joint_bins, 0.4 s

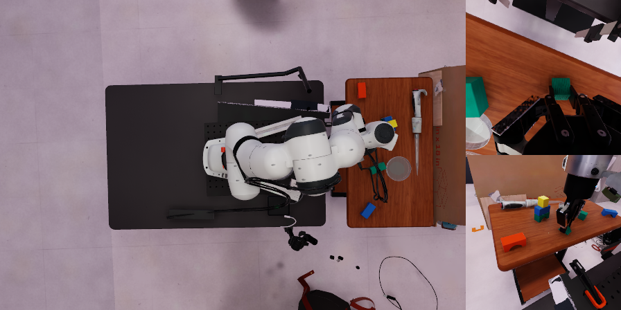R joints 6 20 5 -141 -7 162 -6, 468 97 19, 1 0 -100, -41 91 0, 29. Camera 9 69 2018, -3 -3 -100, 100 2 -3

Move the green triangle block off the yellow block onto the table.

128 128 128 128 128 128 128 1
